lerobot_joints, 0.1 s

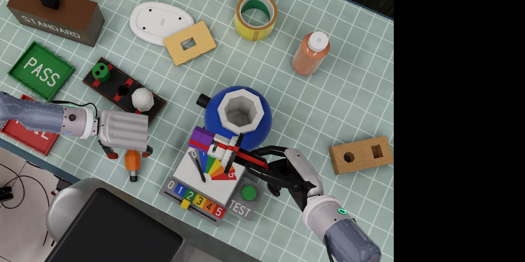R joints 42 -54 54 -102 112 29 -93, 391 -54 294, -5 100 2, 70 4 -71, 25, tips -12 73 144, -28 113 143, -27 76 81, -46 83 80, -63 89 75. L joints -16 -102 -73 -64 58 -56 96, 323 181 56, -40 -23 -89, 51 -86 0, 53, tips 14 57 146, 28 125 143, 26 80 79, 43 81 74, 61 89 69. Camera 230 -36 1109, 19 10 -98, 47 -88 0
{"right_j1.pos": 41.9, "right_j2.pos": -53.6, "right_j3.pos": 54.1, "right_j4.pos": -101.9, "right_j5.pos": 112.0, "right_j6.pos": 28.7, "right_j7.pos": -92.8, "right_grip.pos": 25, "right_thumb_x.pos": -12.5, "right_thumb_y.pos": 73.0, "right_thumb_z.pos": 144.2, "right_index_x.pos": -28.1, "right_index_y.pos": 112.7, "right_index_z.pos": 142.6, "right_middle_x.pos": -27.3, "right_middle_y.pos": 76.4, "right_middle_z.pos": 81.3, "right_ring_x.pos": -45.9, "right_ring_y.pos": 82.6, "right_ring_z.pos": 79.6, "right_little_x.pos": -63.5, "right_little_y.pos": 88.9, "right_little_z.pos": 74.8, "left_j1.pos": -16.1, "left_j2.pos": -102.4, "left_j3.pos": -73.2, "left_j4.pos": -64.3, "left_j5.pos": 57.8, "left_j6.pos": -55.6, "left_j7.pos": 96.2, "left_grip.pos": 52, "left_thumb_x.pos": 13.7, "left_thumb_y.pos": 56.8, "left_thumb_z.pos": 145.6, "left_index_x.pos": 28.2, "left_index_y.pos": 125.3, "left_index_z.pos": 143.3, "left_middle_x.pos": 26.0, "left_middle_y.pos": 79.6, "left_middle_z.pos": 79.0, "left_ring_x.pos": 43.2, "left_ring_y.pos": 81.5, "left_ring_z.pos": 74.2, "left_little_x.pos": 61.1, "left_little_y.pos": 89.0, "left_little_z.pos": 69.1}

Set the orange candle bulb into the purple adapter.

{"right_j1.pos": 41.9, "right_j2.pos": -53.6, "right_j3.pos": 54.1, "right_j4.pos": -101.9, "right_j5.pos": 112.0, "right_j6.pos": 28.7, "right_j7.pos": -92.8, "right_grip.pos": 0, "right_thumb_x.pos": -12.5, "right_thumb_y.pos": 72.8, "right_thumb_z.pos": 144.3, "right_index_x.pos": -28.1, "right_index_y.pos": 112.6, "right_index_z.pos": 142.6, "right_middle_x.pos": -27.3, "right_middle_y.pos": 76.4, "right_middle_z.pos": 81.3, "right_ring_x.pos": -45.9, "right_ring_y.pos": 82.6, "right_ring_z.pos": 79.6, "right_little_x.pos": -63.5, "right_little_y.pos": 88.9, "right_little_z.pos": 74.8, "left_j1.pos": -16.1, "left_j2.pos": -102.7, "left_j3.pos": -73.0, "left_j4.pos": -64.2, "left_j5.pos": 57.7, "left_j6.pos": -55.6, "left_j7.pos": 96.3, "left_grip.pos": 58, "left_thumb_x.pos": 13.7, "left_thumb_y.pos": 57.2, "left_thumb_z.pos": 145.5, "left_index_x.pos": 28.2, "left_index_y.pos": 125.0, "left_index_z.pos": 143.3, "left_middle_x.pos": 25.9, "left_middle_y.pos": 79.6, "left_middle_z.pos": 79.0, "left_ring_x.pos": 43.2, "left_ring_y.pos": 81.5, "left_ring_z.pos": 74.2, "left_little_x.pos": 61.1, "left_little_y.pos": 89.0, "left_little_z.pos": 69.1}
